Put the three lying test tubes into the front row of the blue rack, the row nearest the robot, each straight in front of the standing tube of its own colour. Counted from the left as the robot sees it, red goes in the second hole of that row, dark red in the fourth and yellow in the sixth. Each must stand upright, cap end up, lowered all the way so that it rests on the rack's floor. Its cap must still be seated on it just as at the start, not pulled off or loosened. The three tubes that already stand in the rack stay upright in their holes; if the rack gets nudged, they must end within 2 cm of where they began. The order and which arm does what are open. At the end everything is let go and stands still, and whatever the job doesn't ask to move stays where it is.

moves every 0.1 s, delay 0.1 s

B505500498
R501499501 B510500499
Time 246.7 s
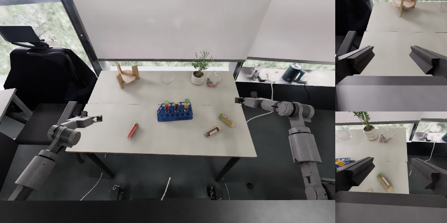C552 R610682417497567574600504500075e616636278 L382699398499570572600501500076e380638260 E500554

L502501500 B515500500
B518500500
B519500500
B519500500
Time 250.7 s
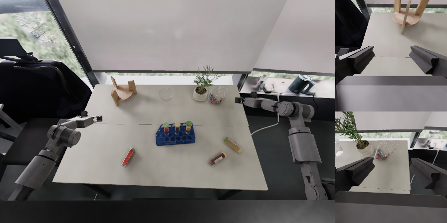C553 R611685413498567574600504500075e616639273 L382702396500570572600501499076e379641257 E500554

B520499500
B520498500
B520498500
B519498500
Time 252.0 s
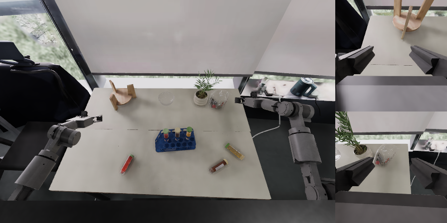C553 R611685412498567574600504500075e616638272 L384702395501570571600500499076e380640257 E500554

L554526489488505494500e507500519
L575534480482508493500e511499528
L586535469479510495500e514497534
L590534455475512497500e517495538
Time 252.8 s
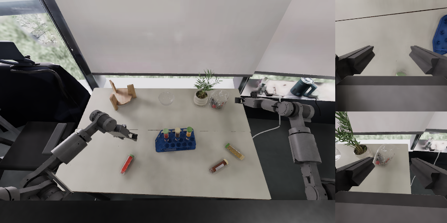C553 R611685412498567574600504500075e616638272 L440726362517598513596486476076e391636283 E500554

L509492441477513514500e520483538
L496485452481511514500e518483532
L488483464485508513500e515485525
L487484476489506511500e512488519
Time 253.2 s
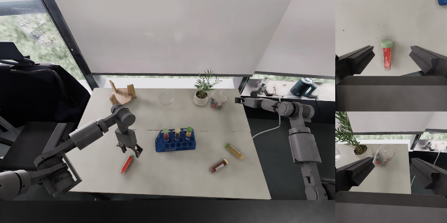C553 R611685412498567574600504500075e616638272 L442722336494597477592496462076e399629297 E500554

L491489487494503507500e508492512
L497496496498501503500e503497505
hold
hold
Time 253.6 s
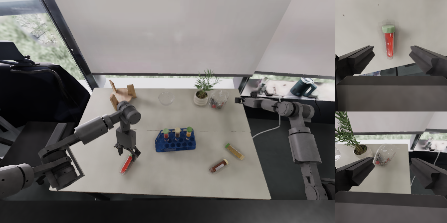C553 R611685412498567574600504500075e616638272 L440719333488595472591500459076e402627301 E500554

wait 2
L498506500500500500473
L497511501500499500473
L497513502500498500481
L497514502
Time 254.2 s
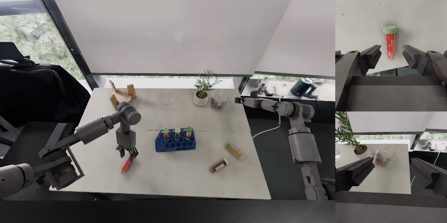C553 R611685412498567574600504500075e616638272 L439722333488595472592500461046e402627301 E500554

L498512501500499499505
L499511500e498497505
L499513500e500496506
L498514501
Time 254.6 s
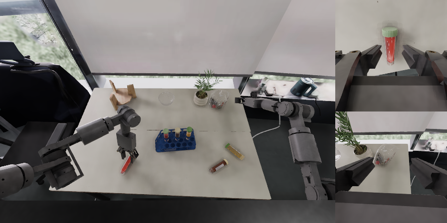C553 R611685412498567574600504500075e616638272 L438728333489595471592499461047e402626302 E500554

L500513501
L500514500
L500508500
L500502500500500500466
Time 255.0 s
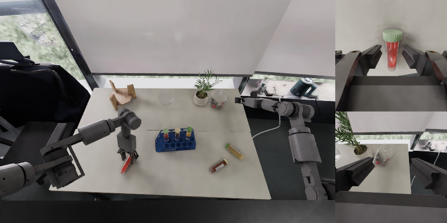C553 R611685412498567574600504500075e616638272 L438733333489595471592500462047e403626302 E500554

L500500500500500500466
L500500500500500500476
L500500500500500500488
L500500500500500500488
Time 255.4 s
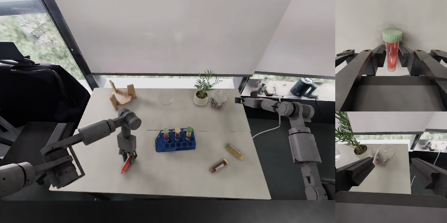C553 R611685412498567574600504500075e616638272 L438733333489595471592499462026e403626302 E500554

L500500500500500500488
L505493502504500499490
L510486503508500497490
L514484502512501496490e472512482
L516484504515501495490e471512478
L518484504516501494490
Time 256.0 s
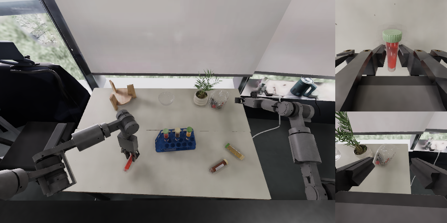C553 R611685412498567574600504500075e616638272 L445726335495599488592500461026e395630295 E500554

L520484504517501494490
L522483504517501494490
L522483504517501494490
L523483505517501494490
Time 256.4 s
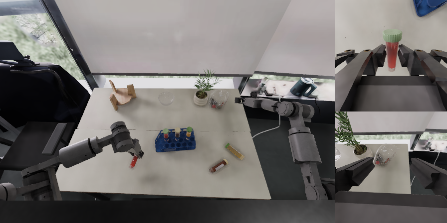C553 R611685412498567574600504500075e616638272 L454718338504599514592502461026e388635284 E500554

L524483505517501494490
L525483506517501494490
L525482505517501493490
L525482505517501494490
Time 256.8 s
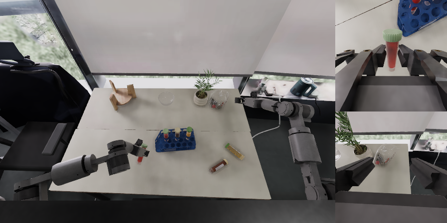C553 R611685412498567574600504500075e616638272 L464711342513591539592504461026e386637275 E500554

L526483505517501494490
L527482506517501494490e499502487
L526482505517501494490e500501489
L527481506517501494490
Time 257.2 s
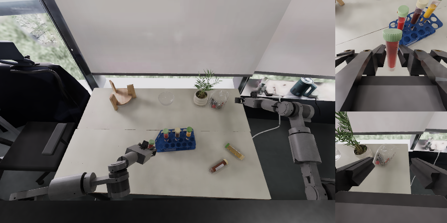C553 R611685412498567574600504500075e616638272 L476703344522576561592505461026e386639267 E500554

L526482505516501494490
L525483505515501495490
L523484505515501496490
L516493506509501497490
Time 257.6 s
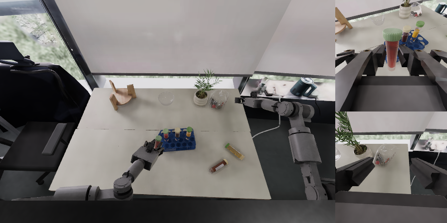C553 R611685412498567574600504500075e616638272 L485696347527561575592506462026e388639264 E500554

L509503506
L506506507e505498514
L505506507e505498516
L503503505
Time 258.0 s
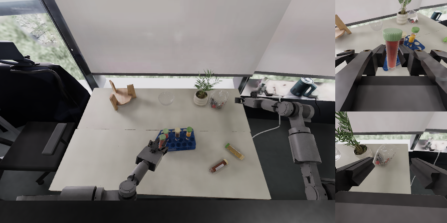C553 R611685412498567574600504500075e616638272 L490697349529556577592506462026e391639266 E500554

L503503504
L504504505
L504503505
L503503505
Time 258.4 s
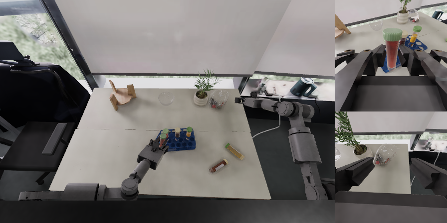C553 R611685412498567574600504500075e616638272 L490699351528556578592507462026e392639269 E500554

L503503505e504498511
L503503504e504498511
L503502504
L502503503
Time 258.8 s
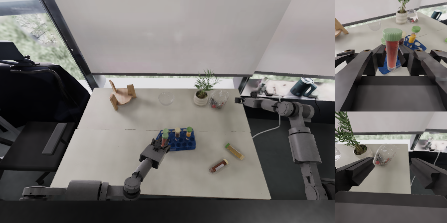C553 R611685412498567574600504500075e616638272 L492700352529556577592506461026e394638272 E500554

L503502503
L502502503
L502502502
L502502502e502498509
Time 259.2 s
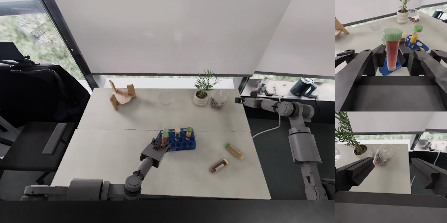C553 R611685412498567574600504500075e616638272 L493701354528556578592507462026e395638273 E500554

L502502502e502497511
L501500502
L501501502
L501502502
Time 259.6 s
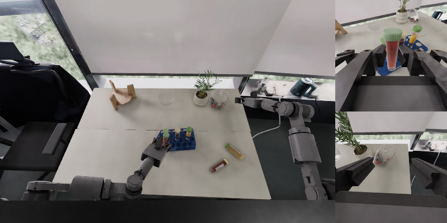C553 R611685412498567574600504500075e616638272 L494702355529556578592506462026e395637276 E500554

L502501502
L502501502
L502502502
L502502503e502498509
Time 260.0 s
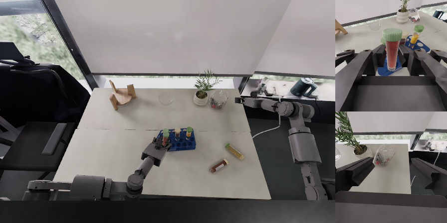C553 R611685412498567574600504500075e616638272 L494703356528556578592506462026e396637277 E500554

L501502502e502497510
L501500502
hold
hold
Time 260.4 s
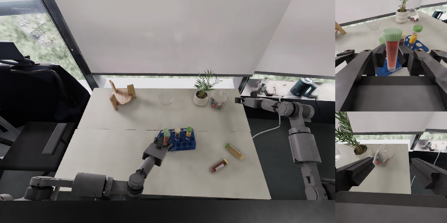C553 R611685412498567574600504500075e616638272 L495703356529556577592506461026e397636279 E500554

hold
L502503501
L504506503
L505507504
L504505503
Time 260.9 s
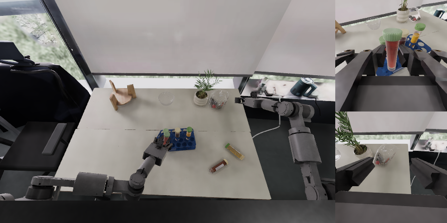C553 R611685412498567574600504500075e616638272 L495705357528557578592506462026e398636279 E500554

L504504504
L505505505
L504504504e506496510
L502503502e503497509
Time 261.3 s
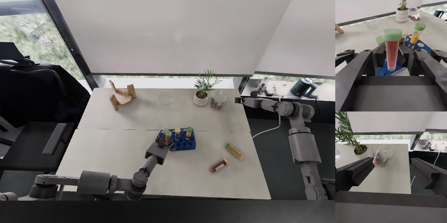C553 R611685412498567574600504500075e616638272 L498707358529556577592505461026e400635280 E500554

L501501502
L498502498505500496490
L496503495510500493490
L497502495508501496490
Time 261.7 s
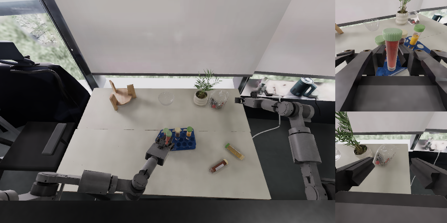C553 R611685412498567574600504500075e616638272 L497708358531549582593503463026e401635281 E500554

L497503495506501497490
L497504495506500496490
L497506495506500497490
L497505495505501497490e505500499
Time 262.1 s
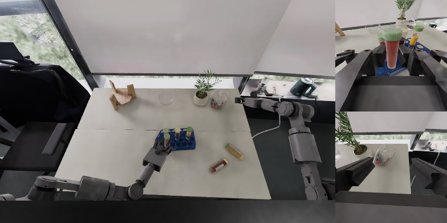C553 R611685412498567574600504500075e616638272 L496710356534540585593501463026e400636278 E500554

L497503496504501497490e504499501
L498504498
L500505500
L500505500
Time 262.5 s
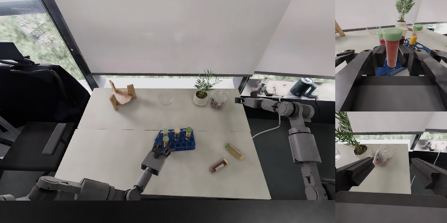C553 R611685412498567574600504500075e616638272 L494712355535536586593500462026e402636278 E500554

L500505500
L500504500
L500504500
L501504500
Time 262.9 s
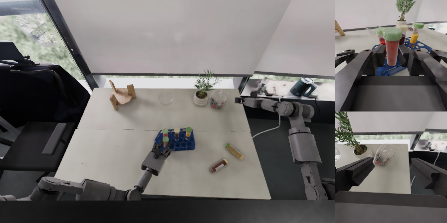C553 R611685412498567574600504500075e616638272 L494713355535536586593500462026e403636277 E500554

L501503500
L500503500
L499503500
L500503500
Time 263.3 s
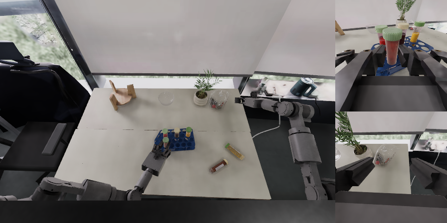C553 R611685412498567574600504500075e616638272 L494715355535536586593500462026e405636277 E500554

L501503500e506498504
L501503500e506498504
L500503501
L499503500
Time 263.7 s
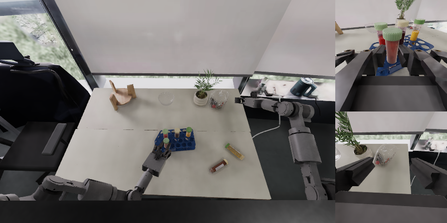C553 R611685412498567574600504500075e616638272 L495717355535536586592500462026e406636277 E500554

L500503500
hold
hold
hold
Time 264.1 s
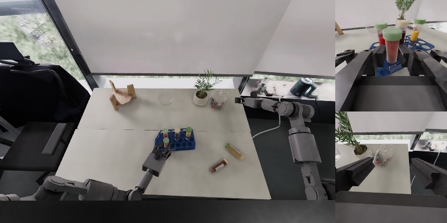C553 R611685412498567574600504500075e616638272 L495717355535536587593500462026e407635277 E500554

hold
L500500500500500500527
L500500500500500500527
L500500500500500500523
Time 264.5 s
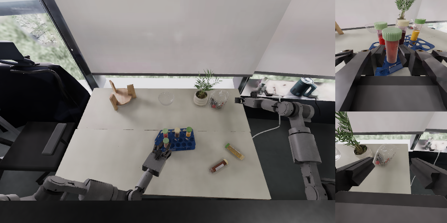C553 R611685412498567574600504500075e616638272 L495717355535536586593500462038e407635277 E500554

L500500500500500500506
hold
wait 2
L496493490
L492486481
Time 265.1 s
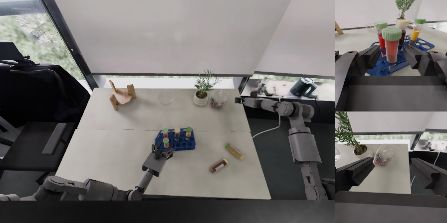C553 R611685412498567574600504500075e616638272 L495716353536536586592500462052e404636277 E500554

L484481475
L479477474
L474476477
L470475481
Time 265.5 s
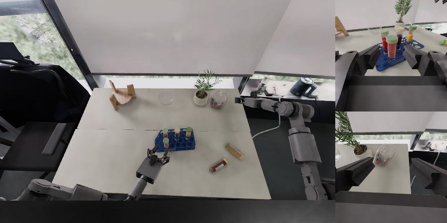C553 R611685412498567574600504500075e616638272 L488706343536536586592500461052e391637275 E500554

L474479486
L479484490
L489492495
L497499499
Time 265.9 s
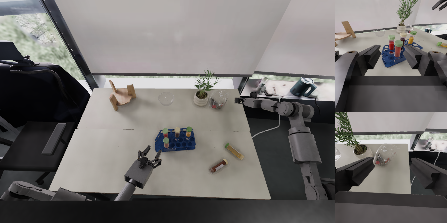C553 R611685412497567574600504500075e616638272 L479699338536536586592500462052e381637274 E500554

hold
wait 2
R499503497499501501500e499500500
R496514488495504505500e495500499
R491527476489508509500e489501500
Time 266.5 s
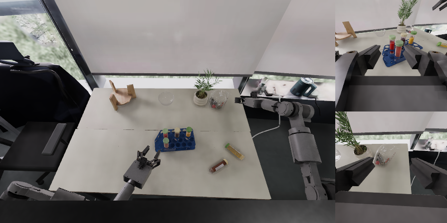C553 R610686411497568573600506498075e615639272 L479699338536536586592500462052e380637274 E500554

R486537465484511513500e483501500
R480544452480514516500e479500499
R474546441476518517500e476500498
R470544432474519517500e475499498
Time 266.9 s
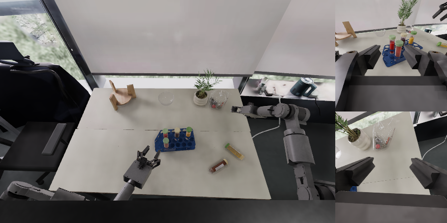C553 R602705390493586550592525470075e607639271 L479699338536536586592500462052e380637274 E500554

R465540424472520516500e473499496
R461533419471522515500e473498496
R460523419471521513500e474497496
R461515422472519510500e475497497
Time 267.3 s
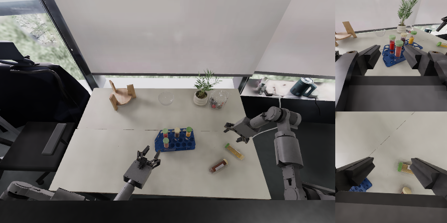C553 R587719357482597514570523432075e596638270 L479699338536536586592500462052e380637274 E500554

R464507430475517508500e478496497
R470501441479513506500e482497497
R478498457484510503500e488497498
R487498476491506501500e493498500
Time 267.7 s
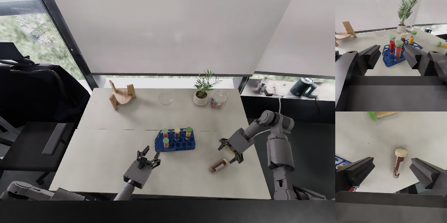C553 R574721331474596487552503415075e589637268 L479699338536536586592500462052e380637274 E500554

R495499491496501501500e497499500
R499500498
hold
hold
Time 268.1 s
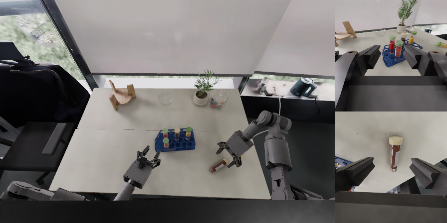C553 R572720329473595484551500414075e587636268 L479699338536536586592500462052e380637274 E500554

hold
R500506499500501500474
R501512497500501500474
R502513497500501500482
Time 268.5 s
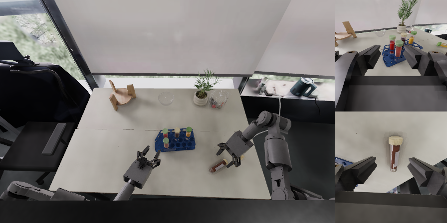C553 R573722328473595484550500414049e588637268 L479699338536536586592500462052e380637274 E500554

R502513497e515504494
R501509498501500500505e517505494
R503510498
R501513498
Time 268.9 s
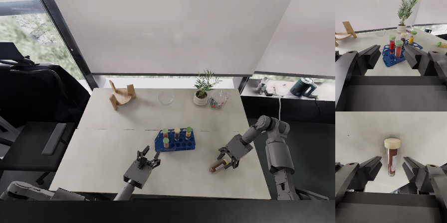C553 R574727327473595485550501413047e592638266 L479699338536536586592500462052e380637274 E500554

R500512499
R500512500e511502501
R500513500e513502502
R501508500500500500466
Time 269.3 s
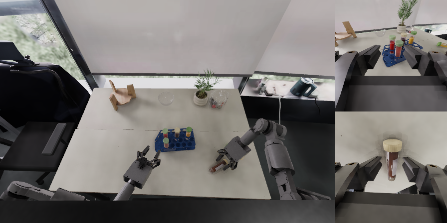C553 R573733327472595485550501414047e594638266 L479699338536536586592500462052e380637274 E500554

R500502500500501500466
R500500500500501500476
R500500500499500500488
R500500500499500500488
